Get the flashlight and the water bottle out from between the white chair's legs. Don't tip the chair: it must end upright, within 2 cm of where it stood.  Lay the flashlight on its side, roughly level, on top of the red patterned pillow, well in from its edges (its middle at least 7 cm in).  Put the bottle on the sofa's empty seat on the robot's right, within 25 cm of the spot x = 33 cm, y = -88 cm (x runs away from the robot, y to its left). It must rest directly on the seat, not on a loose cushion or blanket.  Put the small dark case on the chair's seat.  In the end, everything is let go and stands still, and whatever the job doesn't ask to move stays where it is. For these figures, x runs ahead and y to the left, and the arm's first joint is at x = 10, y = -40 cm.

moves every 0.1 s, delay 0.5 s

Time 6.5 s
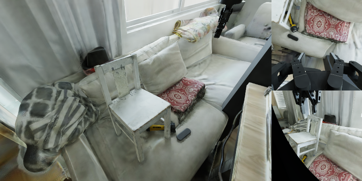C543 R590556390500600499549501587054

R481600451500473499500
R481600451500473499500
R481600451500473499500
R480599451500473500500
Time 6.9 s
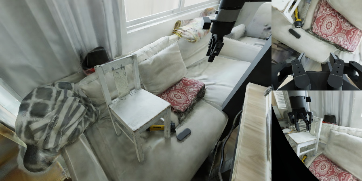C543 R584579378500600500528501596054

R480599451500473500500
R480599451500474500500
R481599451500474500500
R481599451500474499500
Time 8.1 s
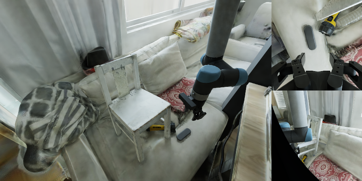C543 R567649344500600500463500593054

R503507497
R504504499
R504503499
R504502500
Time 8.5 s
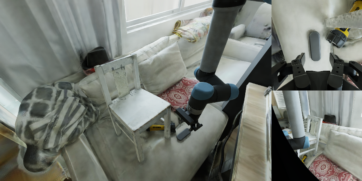C543 R564663337500600500451500587054

R503502500
R502501500
hold
hold
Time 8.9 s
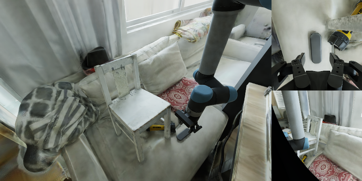C543 R563666336500600500449500586054

hold
hold
R500508500500499501500
R501517500500497501500
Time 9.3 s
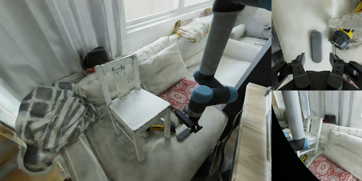C543 R564666336501600500449500586054

R502529501500496501500
R502538501500495501500
R501543501500497501500
R500544501
R500539501
R500534500
R500528500
R500523500
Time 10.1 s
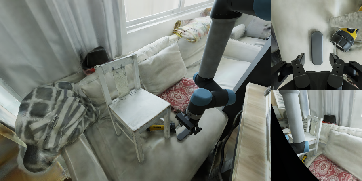C543 R565672336500600500447500585054

R499516501
R499510501
R499504501500500500460
R499500501500500500460
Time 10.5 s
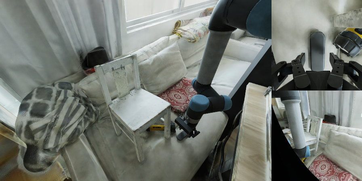C543 R565682336500600500446500584054

R500497501500500500460
R500495501
R499495500500500500460
R497496500500500500465
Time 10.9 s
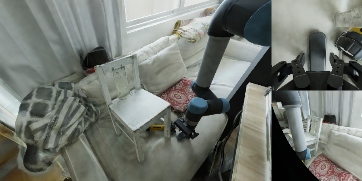C543 R565686336500600500446500584054

R496496500500500501465
R495497500500500501465
R495497500
R496497500
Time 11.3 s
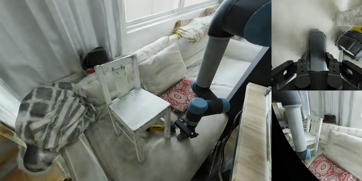C543 R566686336500600500446500584035

R496498500
R498498500
hold
hold
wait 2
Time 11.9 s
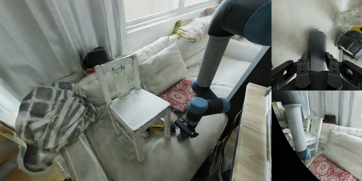C543 R566686336500600500445500584035

hold
R498491499
R496481498501500501490
R492466497502501502490
R490454495502501503490
R484437494502501504490
R480423492502501505490
R475411492502502505490
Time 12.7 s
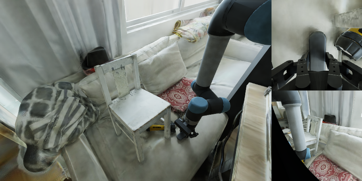C543 R565684336499600500446500584035

R472404492502502505490
R469400494501502505490
R466398495501502505490
R461400498500502504490
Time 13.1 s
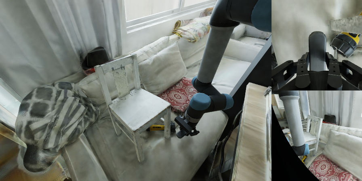C543 R562674335497600501446498584035

R456402500499503503490
R447411507496503501490
R438420514494503498490
R428440522491504495490
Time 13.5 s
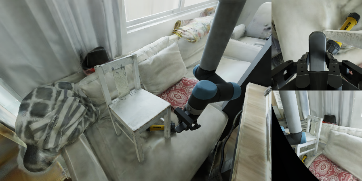C543 R555652333493600502448494585035

R420457530488504491490
R415478535486504489490
R413494539485503487490
R421503537485503487490
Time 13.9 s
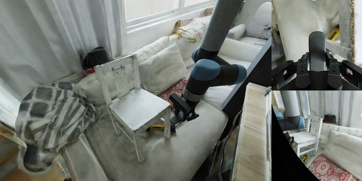C543 R545629333490600502450494586035

R431508534486503488490
R451515525490502490490
R468521517493501493490
R483525509496501496490
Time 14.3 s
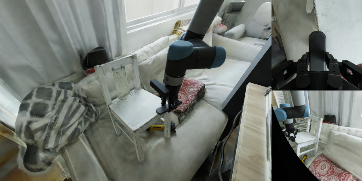C543 R526617340496600493452504588035

R492527504498500498490
R498522501
R500516500
R502511499
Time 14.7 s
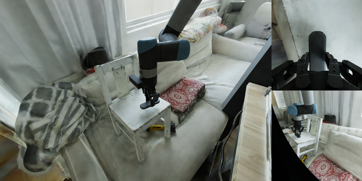C543 R509618348505598482455518588035

R502507499
R502506499
R502505499
R502504499
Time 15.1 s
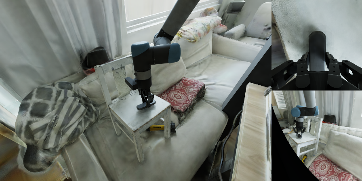C543 R505623350507598480456521587035

R502503499
hold
hold
hold
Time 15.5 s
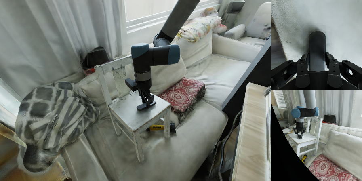C543 R505624350507598480456521587035

hold
hold
R499499500500500500519
R499499500500500500519
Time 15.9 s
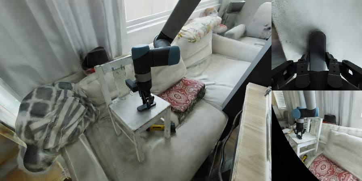C543 R506626349508598480456521587035

R499499500500500500519
R500499500500500500519
R500499500500500500514
hold
hold
